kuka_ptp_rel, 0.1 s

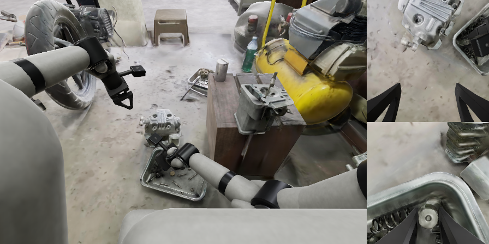R joints -4 -9 -42 -65 -11 34 -11, 488 166 36, 38 50 -77, 80 -61 0, 23. L joints -55 48 -51 -82 11 43 -61, 576 274 284, 12 -21 -97, -87 -50 0, 63. Torso joints 0. Base. Camera 66 61 723, 68 1 -73, 1 -100 -1

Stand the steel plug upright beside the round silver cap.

R: PTP_REL {A1 -0.47, A2 2.06, A3 -1.52, A4 -4.69, A5 1.69, A6 2.95, A7 -0.11}
R: GRIP(12.1)
L: PTP_REL {A1 0.06, A2 0.66, A3 -0.84, A4 -1.21, A5 -0.24, A6 -0.87, A7 0.00}
L: GRIP(64.2)
